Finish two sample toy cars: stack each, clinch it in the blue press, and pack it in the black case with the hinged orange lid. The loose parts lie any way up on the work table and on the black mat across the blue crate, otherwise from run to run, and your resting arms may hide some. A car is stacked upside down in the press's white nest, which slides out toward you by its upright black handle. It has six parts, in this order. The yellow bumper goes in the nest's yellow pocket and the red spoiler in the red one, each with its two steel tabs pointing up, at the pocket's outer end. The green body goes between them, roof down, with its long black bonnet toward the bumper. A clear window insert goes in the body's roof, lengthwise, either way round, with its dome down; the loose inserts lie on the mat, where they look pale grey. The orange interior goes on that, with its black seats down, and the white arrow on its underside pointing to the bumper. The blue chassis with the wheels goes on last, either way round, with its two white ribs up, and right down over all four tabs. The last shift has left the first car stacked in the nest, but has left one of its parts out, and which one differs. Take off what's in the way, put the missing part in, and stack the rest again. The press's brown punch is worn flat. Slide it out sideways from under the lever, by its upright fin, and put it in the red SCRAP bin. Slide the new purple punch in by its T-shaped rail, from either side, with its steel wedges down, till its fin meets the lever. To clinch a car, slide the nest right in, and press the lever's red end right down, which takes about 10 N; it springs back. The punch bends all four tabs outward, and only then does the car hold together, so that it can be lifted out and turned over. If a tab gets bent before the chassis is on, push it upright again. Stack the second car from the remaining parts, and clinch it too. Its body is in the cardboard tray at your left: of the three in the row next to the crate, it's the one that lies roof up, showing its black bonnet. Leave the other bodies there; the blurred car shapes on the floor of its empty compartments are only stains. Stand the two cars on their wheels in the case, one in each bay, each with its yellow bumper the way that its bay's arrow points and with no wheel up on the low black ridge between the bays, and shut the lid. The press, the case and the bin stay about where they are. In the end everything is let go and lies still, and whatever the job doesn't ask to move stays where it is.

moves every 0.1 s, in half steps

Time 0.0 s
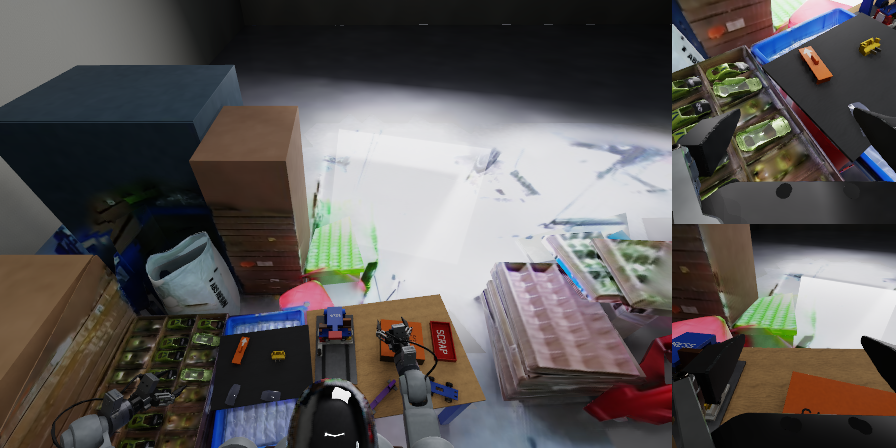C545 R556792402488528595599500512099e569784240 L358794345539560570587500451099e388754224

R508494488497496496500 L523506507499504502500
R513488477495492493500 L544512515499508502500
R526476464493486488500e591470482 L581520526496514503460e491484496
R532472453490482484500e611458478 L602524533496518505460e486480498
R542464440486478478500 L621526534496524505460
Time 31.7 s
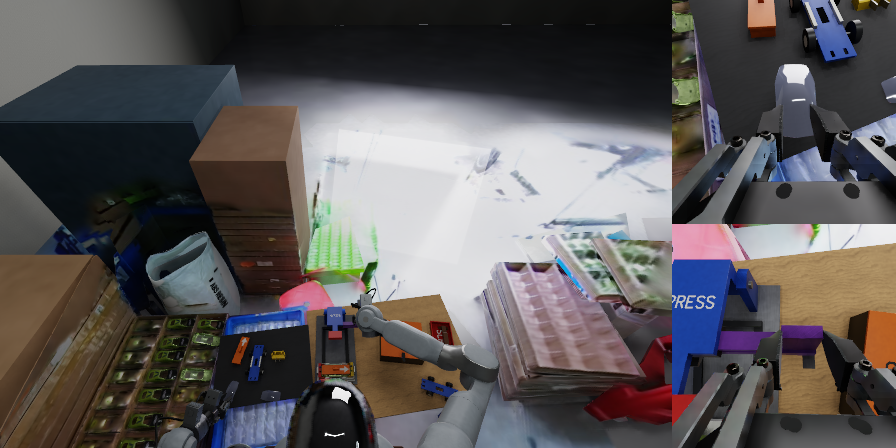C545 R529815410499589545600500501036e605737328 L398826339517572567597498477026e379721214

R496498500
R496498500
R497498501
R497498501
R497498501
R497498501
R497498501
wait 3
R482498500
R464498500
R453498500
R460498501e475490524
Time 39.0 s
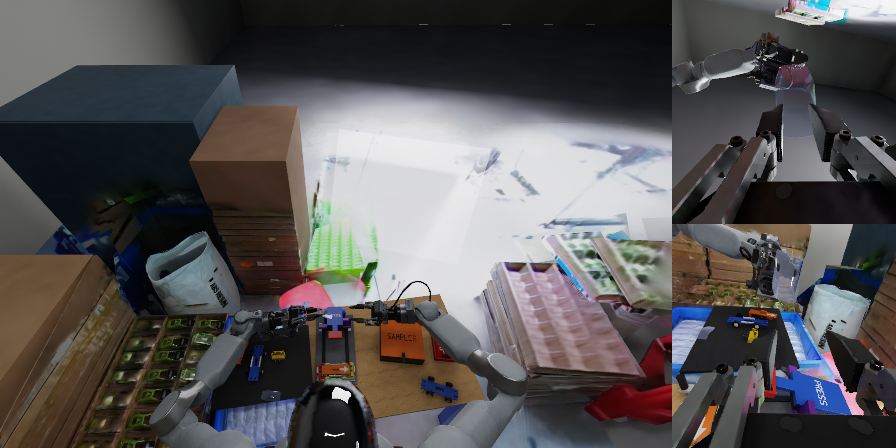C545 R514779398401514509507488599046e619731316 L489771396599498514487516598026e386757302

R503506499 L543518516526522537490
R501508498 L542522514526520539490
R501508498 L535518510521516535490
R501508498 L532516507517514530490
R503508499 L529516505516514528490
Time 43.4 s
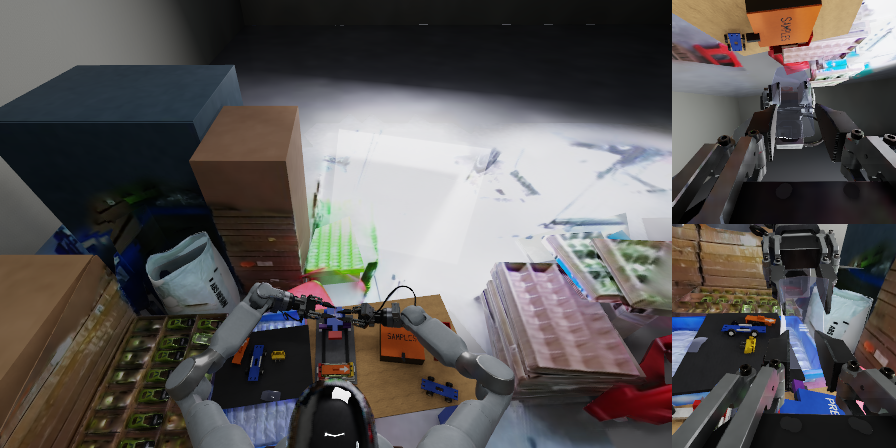C545 R502784399401511511510492599024e614738318 L501779399593537497507489599037e392747321

L502500496
L502500496
L502500496
L479490497
L454482498
L433476501496490505500
L428476498489482510500
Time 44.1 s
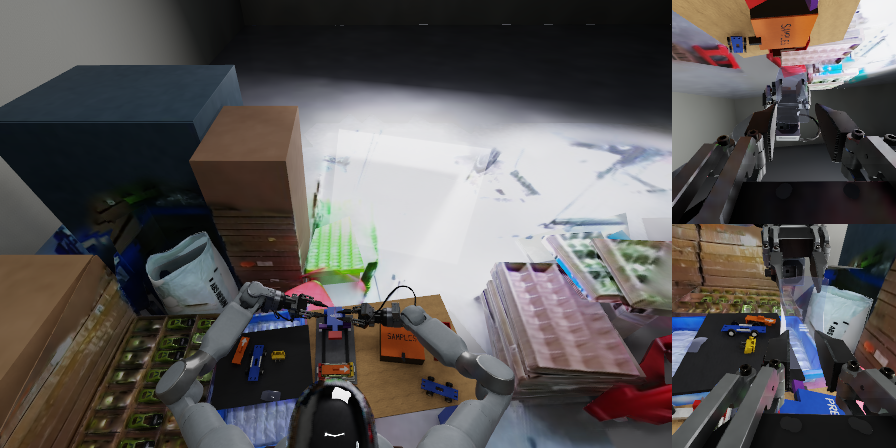C545 R502783399401511511510492599024e614737318 L491776399592540500503493600038e387744317

R515498501 L449494477481472515510
R530496499 L473514460477466520510
R524498501 L500530440476468522507
R508500502 L514530443476468522500
L524534441476468522500
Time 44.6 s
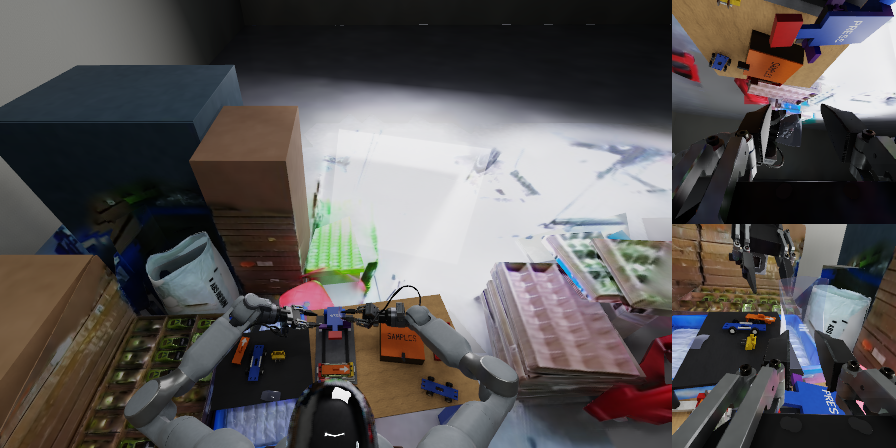C545 R506783399401512511510492599024e616737317 L484782391578559519468512594047e375738304

L526534446476468522500
L528536447477468520500e480438513
Re498510495 L530534452477466520500e477376547
Re498512495 L516544457475464528500e496378564
L518548453473464529500e520420569
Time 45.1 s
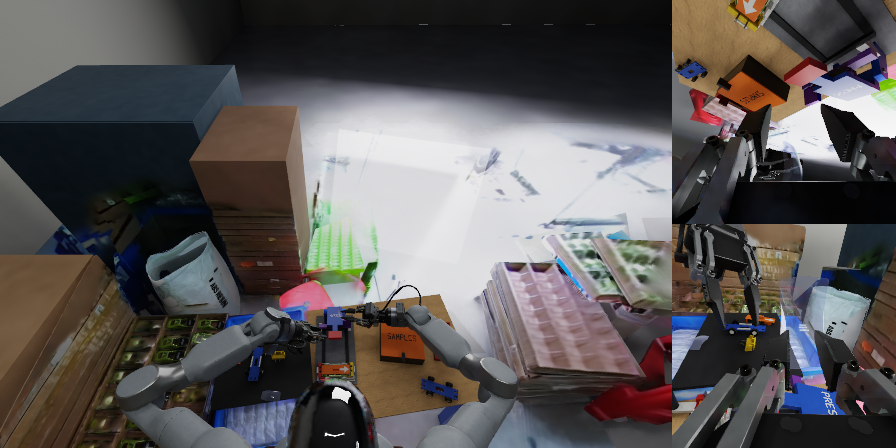C545 R506782399401511511510492599024e616738316 L490792382557578527435522573047e374724310

L521548452474464527500
R499504497 L524546456474466525500
R499504497 L527546458473466523500e559488580
L528544465476466522500e569478582
L519544474477464524500
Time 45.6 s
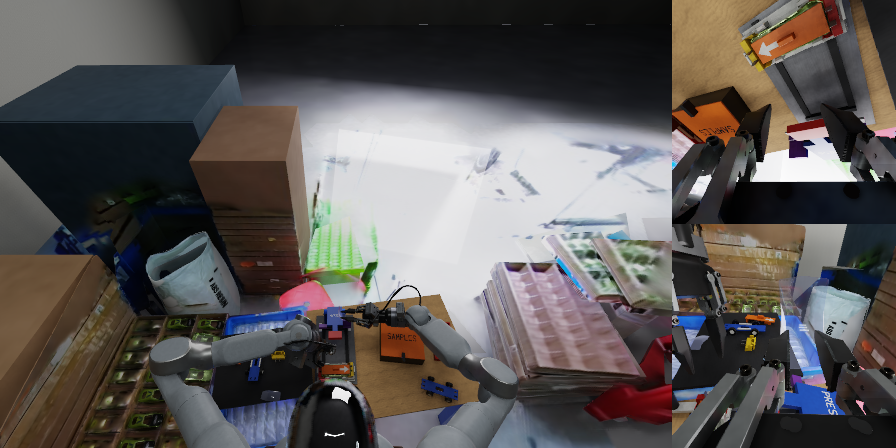C545 R506783399401511511511492599024e616738316 L496804371529594520411519541047e388720329

L519546474475464524500
L518548477475464524500
L515550483477462524500
L511546487480468519500
L507542490482474514500
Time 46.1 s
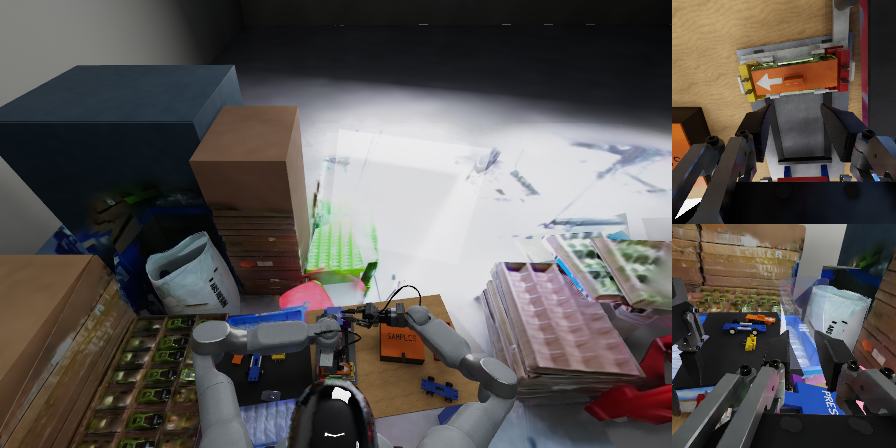C545 R506783399401511511510492599024e616738316 L500815365506600505400505508047e407723343

L500532496488480512500e545484526
L503526495490484511500e541472524
L497510505497492507500
L498504504
hold
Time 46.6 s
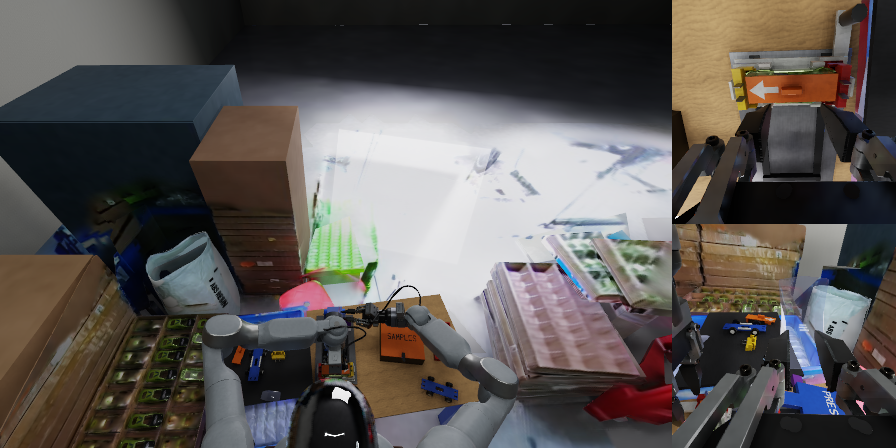C545 R505783399401511511510492599024e616738316 L500819364500600500400500499047e414721347

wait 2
L503522499500498500500
L504542500499496502500
L504550495
L504546497e517506506
L501536498e513498506
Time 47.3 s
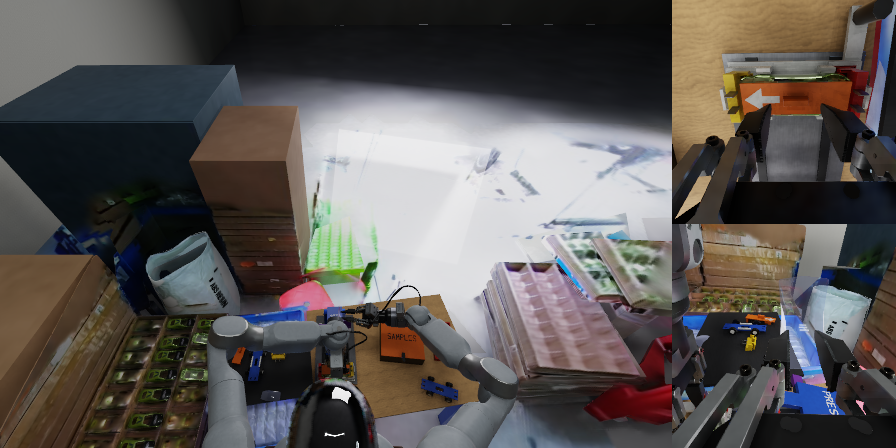C545 R505783399401511511510492599024e616738316 L501829364499600499400499497047e417724347

L499528502
L501520503
L501518498
L502510496500498500468
L504504497500498500468
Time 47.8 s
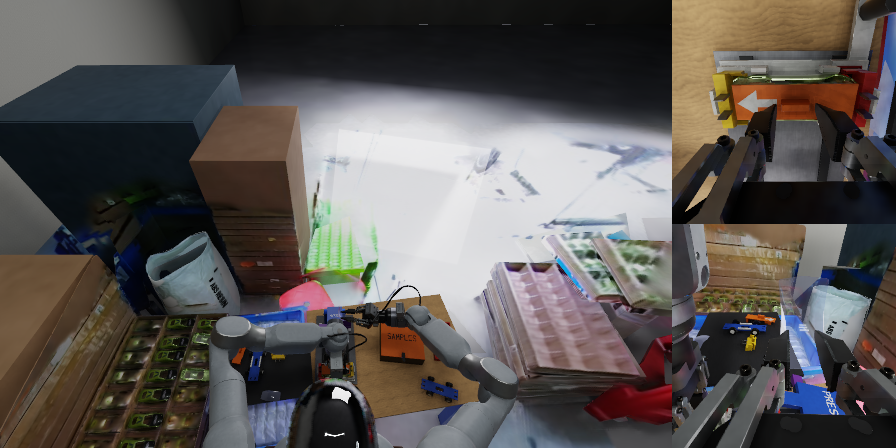C545 R505783399401511511510492599024e616738316 L500832364499600500400499496031e418725347

L504502497500500500479
L504502497500500500491
L502502496500500500491
L502502496500500500491
L502504496
L504504497
L504502497
L502502496
L502504496
L502504496
L502502496
L502502496
L502504496
L502504496
L502502496
L502502496
L502504496
L502504496
L502502496
L502502496
L502504496
L502504496
L502502496
L502502496
L502504496
L502504496
L502502496
L502502496
L502504496
R517510493500500491490 L502490496
R533518483498500481490 L502478496
R554528466498498468490 L503458499
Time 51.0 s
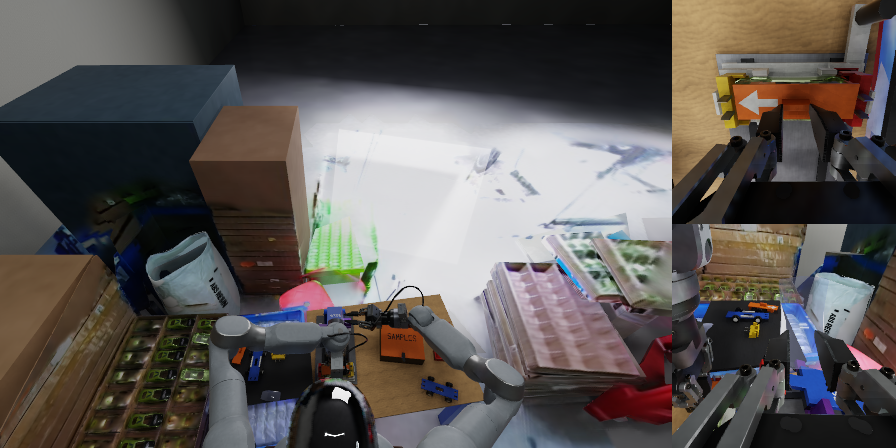C545 R510787396403522511509492599024e619734314 L500830364498600499400498497026e417723347

R561536452498496459490 L504444502
R551548436496496454490 L483428503
R536558422497496452490 L462416501e452434490
R503568415497494452490 L430434502e430434475
R482572418494496453490e505494494 L411456499
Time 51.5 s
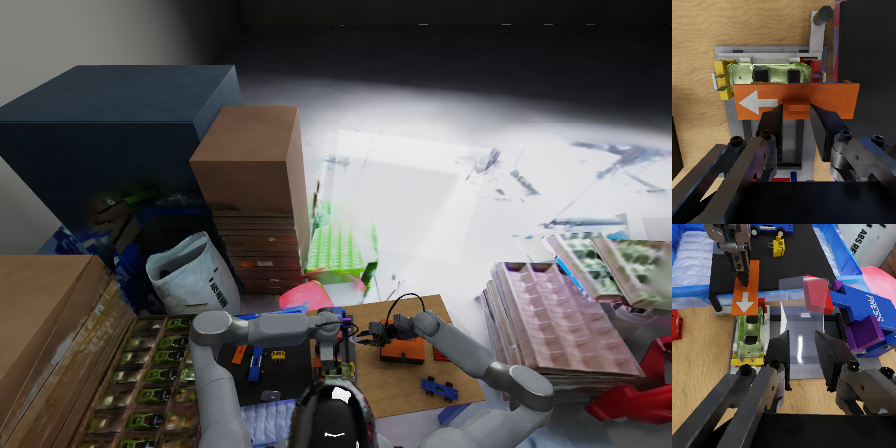C545 R521804380423563508505493600024e627724307 L489813365499600500400499496026e406711344

R456572425494494453490e485512522 L396482494
R443574435494494453490 L400490496
R426570446496494454490 L404498496
R425572457496494454490 L411500497
R432558471494494462490 L430498497
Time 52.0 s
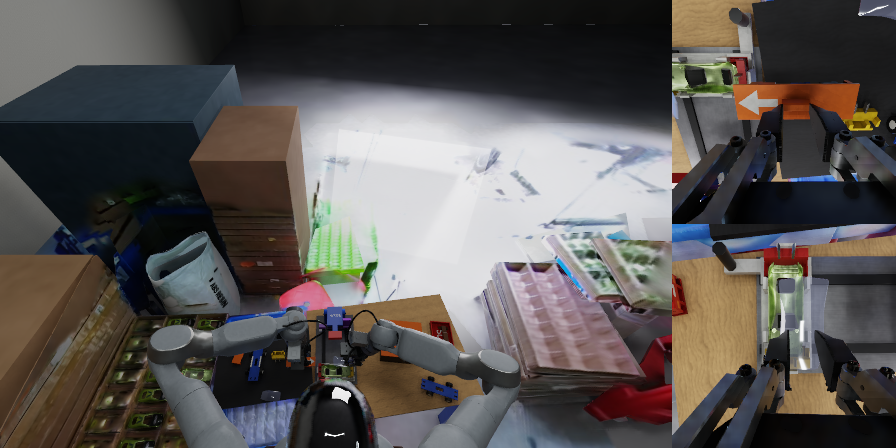C545 R507824366458591502500498600024e614728323 L464811364498600500400498496026e387707330

R444550482496496467490 L445496498
R469538500500498473490 L463494498
R495532506501494474490e405408581 L468494498
R505522507500500487490 L485496499
R505508507 Le497488496
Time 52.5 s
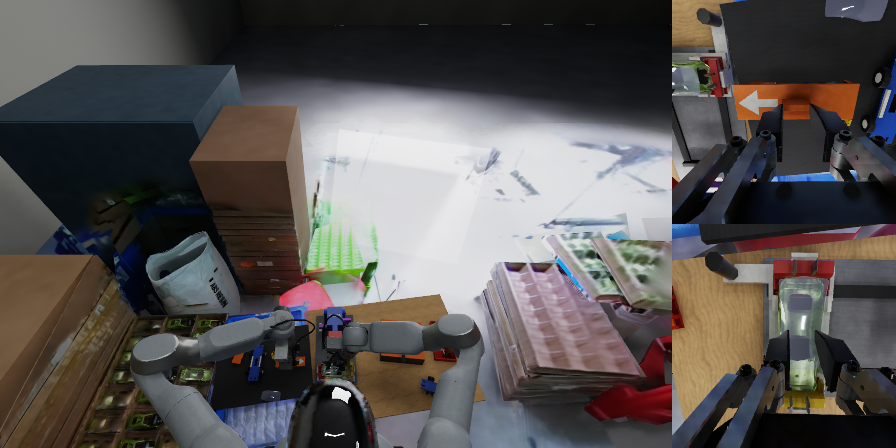C545 R499832364474597499498500600024e594714343 L455810364498600500400498496026e381706324

R506502505 Le502490501
R502500505
R502500505
hold
hold
hold
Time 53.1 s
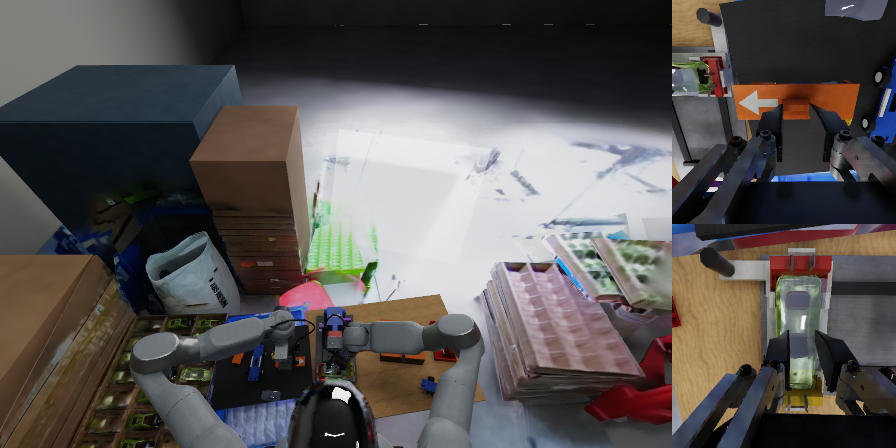C545 R500832365474597500498500600024e594713343 L455810364498600500400498496026e381705324

hold
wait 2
R504504497497500496490
R504510495492500494490
R503514499493500492490e461476521
R504518502493502492490e458470522
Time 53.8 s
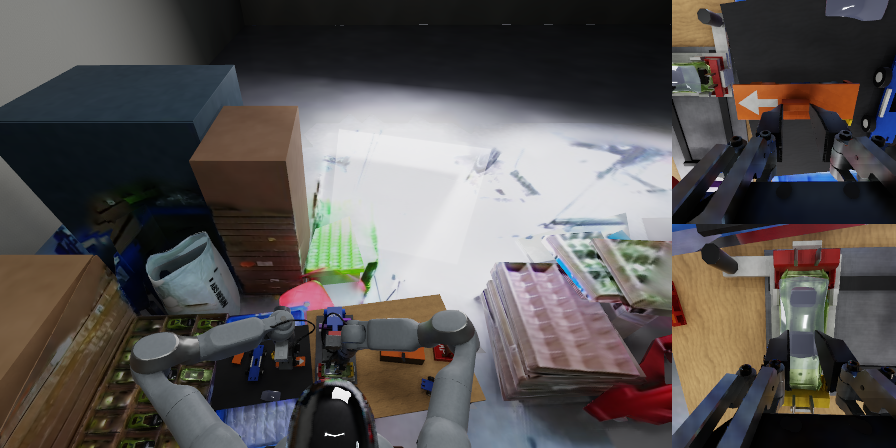C545 R500834364478597495499505600024e590711345 L455810364499600500400499496026e381705324

R506520505
R505522504
R501520498
R497518496e472476513
R498516499e464466516
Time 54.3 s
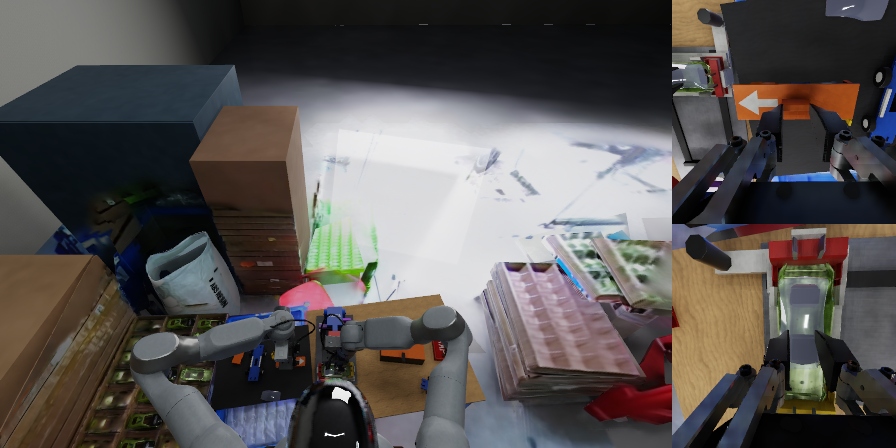C545 R500838364478597493500507600024e584709348 L455810364499600500400499496026e381705324

R506512505
R505512503
R498512499e478484509
R496508498e479484507
R504502502
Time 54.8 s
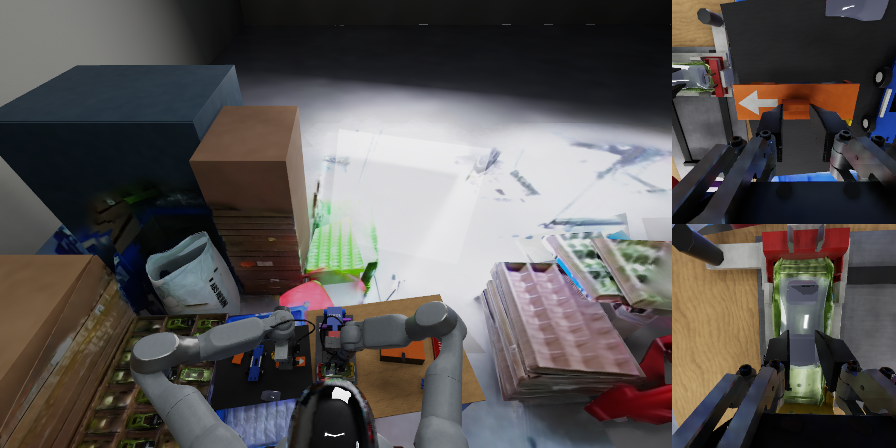C545 R501841364479598493500507600024e580705350 L455810364499600500400499496026e381705324

hold
hold
hold
R498502499502500501514
R500502500502500501506
hold
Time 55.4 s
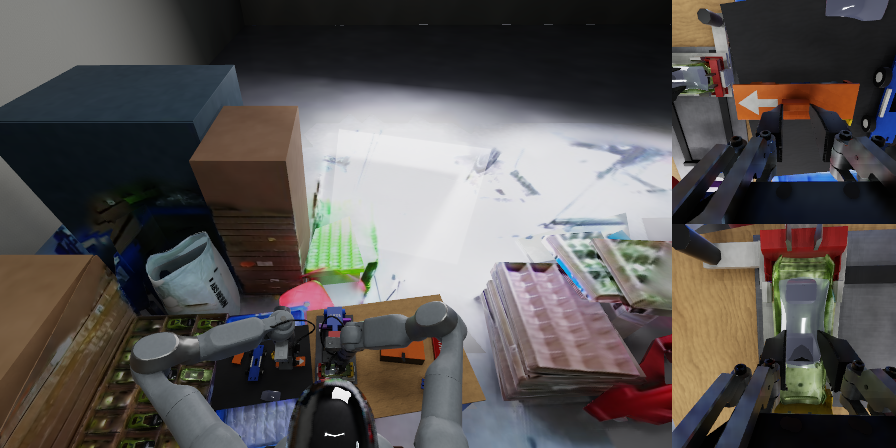C545 R501841365479598494500506600029e580705349 L455810364499600500400499496026e381705324

hold
hold
hold
R503476499 L513502500
R509450500 L527506500
R521420484496502509500 L540510499
